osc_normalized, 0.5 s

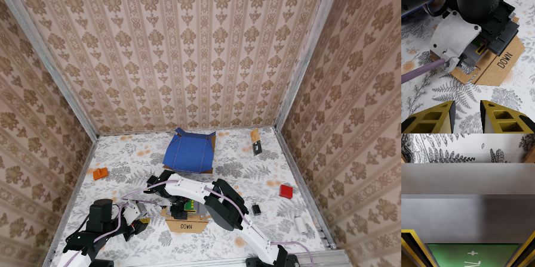R 256 20 42, 8 -28 -96, 99 -11 11, 82. L 184 177 121, 42 -67 -61, -85 -53 0, 25. Camera -89 -35 896, 67 -4 -74, -7 -100 -1

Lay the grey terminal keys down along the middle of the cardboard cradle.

[-0.015, -0.003, -0.025, 0.000, 0.000, -0.004, 0.14, 0.000, 0.000, 0.000, 0.000, 0.000, 0.000, 0.45]
